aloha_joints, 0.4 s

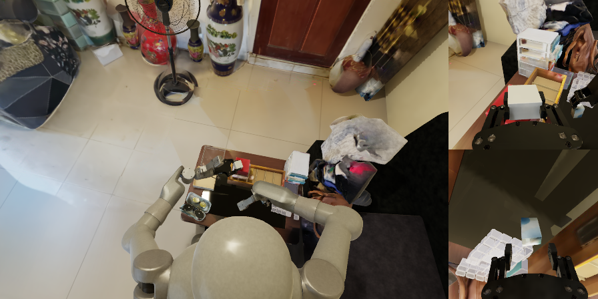R joints 57 31 -101 -86 -24 39 66, 369 -177 78, 10 -20 -97, 90 45 0, 50. L joints -29 28 50 -68 -32 -7 -41, 494 -9 242, 35 -91 -21, -94 -35 -3, 35. Camera 69 42 1350, 42 1 -91, 6 -100 1
[-0.515, 0.487, 0.868, -1.191, -0.553, -0.131, -0.710, 0.51, 1.002, 0.538, -1.760, -1.503, -0.412, 0.684, 1.147, 0.73]

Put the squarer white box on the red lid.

[-0.530, 0.315, 0.835, -0.898, -0.581, -0.346, -0.783, 0.46, 1.002, 0.538, -1.760, -1.503, -0.412, 0.684, 1.147, 0.73]
